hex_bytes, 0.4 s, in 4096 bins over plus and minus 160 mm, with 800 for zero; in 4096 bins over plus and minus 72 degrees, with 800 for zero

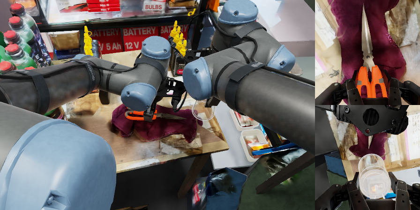R 195 587 454, 0 100 0, -2 0 100, 60. L 20 705 462, 0 100 0, -22 0 -98, 53. Camera 752, 5 81 58, 100 -6 0

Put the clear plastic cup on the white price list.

8008008008008008004FF7FA7FF8868007FF81DDCA
